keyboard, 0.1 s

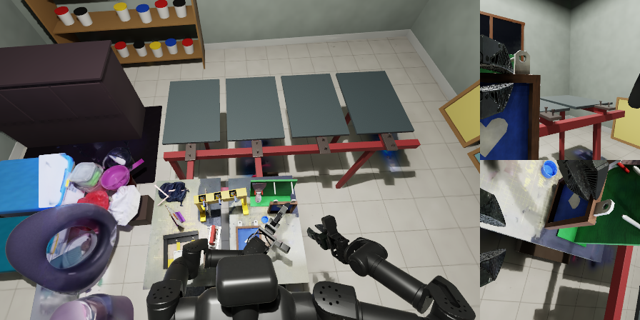R 340 1190 262, -19 82 54, 94 0 34, 31. L 221 1168 376, 62 1 79, 0 100 -1, 12. Camera 1351, -2 88 48, 100 2 0

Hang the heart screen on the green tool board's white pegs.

L> w1 x12
